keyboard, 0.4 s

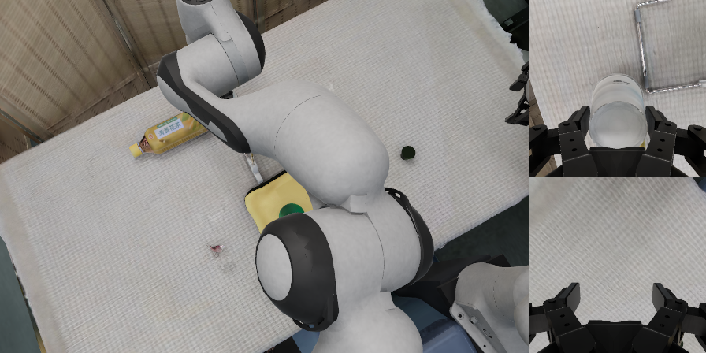R 550 863 395, 0 100 0, -27 0 -96, 72. L -97 888 447, 1 100 -1, 34 -1 -94, 55. Camera 1018, 0 97 26, 100 0 0

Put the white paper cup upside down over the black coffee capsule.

R> x1 L> d56 r3 w23 e3
